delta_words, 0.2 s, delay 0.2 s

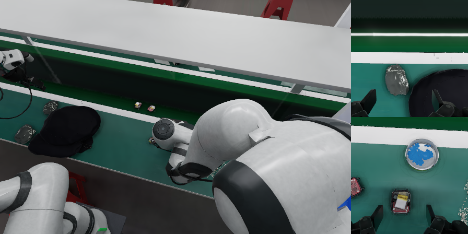R -10 827 413, 8 95 31, 98 -2 -21, 72. L -680 677 661, 8 96 28, 97 0 -26, 89. Camera 869, 0 81 58, 100 0 0

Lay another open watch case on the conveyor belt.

R left 6 down 23 away 10 tipaway 1 tipleft 1 open 1 L right 0 open 1
